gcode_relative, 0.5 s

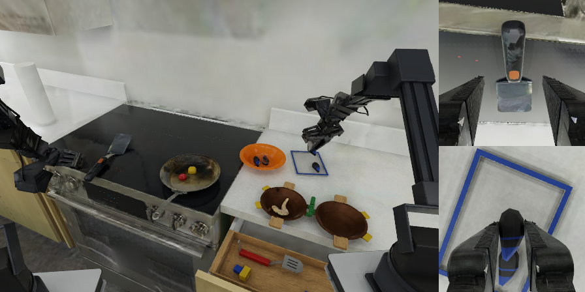R 592 -392 61, 38 11 -92, 25 -97 -1, 22. L 519 421 87, 56 -16 -81, 28 96 1, 53. Camera -186 16 596, 84 -6 -54, -8 -100 0

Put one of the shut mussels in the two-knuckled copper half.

T1 G91 G1 X-45.1 Y41.1 Z17.3 A-0.2 B4.0 C-1.9 S11.2
T2 G91 G1 X0.0 Y0.0 Z0.0 A0.0 B0.0 C0.0 S54.3
